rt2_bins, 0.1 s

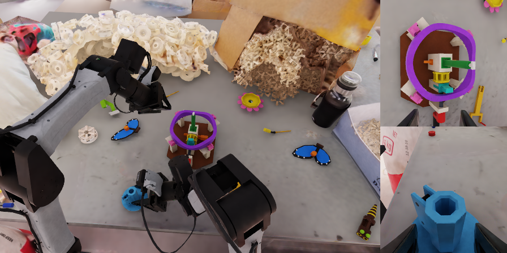R 209 100 45, -8 93 -35, 100 9 0, 50. L 421 46 221, 32 -47 -82, -4 -87 49, 36. Camera -48 -95 761, 60 7 -80, 12 -99 0

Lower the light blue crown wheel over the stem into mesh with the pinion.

0 128 128 128 128 128 128 147 128 128 128 128 128 128 162
